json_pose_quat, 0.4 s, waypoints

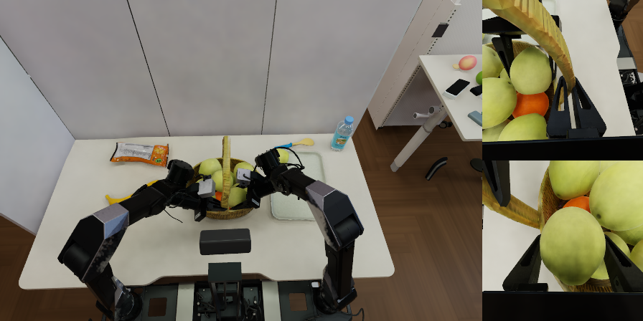R 293 -33 99, 0 78 -63, 99 -8 -10, 70. L 235 10 152, -3 -86 -50, -100 3 0, 8. Camera -137 -23 941, 57 -3 -82, -4 -100 1
{"right": {"position": [0.293, -0.033, 0.099], "rotation": [0.324, -0.676, -0.596, -0.287], "gripper": 0.070}, "left": {"position": [0.235, 0.010, 0.152], "rotation": [0.358, 0.604, -0.621, 0.348], "gripper": 0.008}}

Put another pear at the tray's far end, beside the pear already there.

{"right": {"position": [0.305, -0.054, 0.117], "rotation": [0.326, -0.677, -0.596, -0.283], "gripper": 0.052}, "left": {"position": [0.235, 0.009, 0.152], "rotation": [0.360, 0.605, -0.620, 0.346], "gripper": 0.000}}
